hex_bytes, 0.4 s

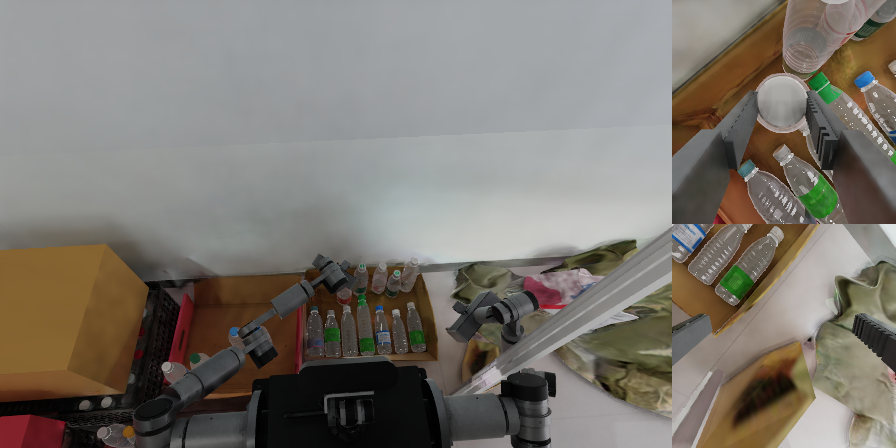R 394 1187 430, -3 95 31, 70 -20 69, 92. L 32 1282 615, 21 93 29, 81 0 -59, 28. Camera 1486, 0 83 56, 100 0 0

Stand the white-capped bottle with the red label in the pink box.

8008008008008008000008697FE6C7801801802FFF
